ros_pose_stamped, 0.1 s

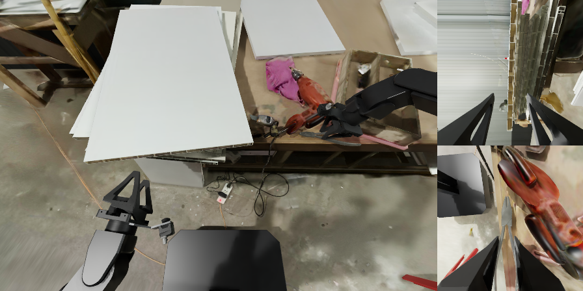R 546 -325 34, 2 30 -95, 100 -9 0, 27. L 351 207 133, 99 -15 0, 0 0 -100, 56. Base. Camera 219 25 524, 50 0 -87, 0 -100 0
right_pose: {position: {x: 0.5459, y: -0.3248, z: 0.0343}, orientation: {x: -0.729, y: -0.667, z: -0.113, w: 0.105}}
right_gripper: {position: 0.0274}
left_pose: {position: {x: 0.3508, y: 0.2065, z: 0.1326}, orientation: {x: -0.462, y: 0.536, z: -0.535, w: 0.463}}
left_gripper: {position: 0.0561}
base: {forward: 0.0000, left: 0.0000, turn_left: 0.000}

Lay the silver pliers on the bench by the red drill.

right_pose: {position: {x: 0.5476, y: -0.3257, z: 0.0291}, orientation: {x: -0.730, y: -0.666, z: -0.114, w: 0.104}}
right_gripper: {position: 0.0000}
left_pose: {position: {x: 0.3509, y: 0.2066, z: 0.1326}, orientation: {x: -0.461, y: 0.536, z: -0.535, w: 0.463}}
left_gripper: {position: 0.0562}
